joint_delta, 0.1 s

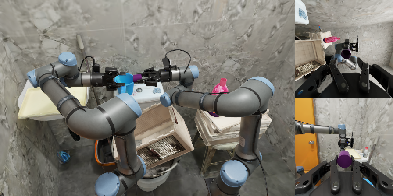R joints -55 -104 -104 23 146 -7, 447 116 1091, -1 100 -4, 100 2 3, 45. L joints -54 -94 -84 -173 34 84, 440 192 1096, 4 -100 -9, -5 -9 99, 70. Camera -443 165 1761, 73 -8 -67, -11 -99 0

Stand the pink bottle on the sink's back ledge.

R458600433367440378460 L457534554646533384499
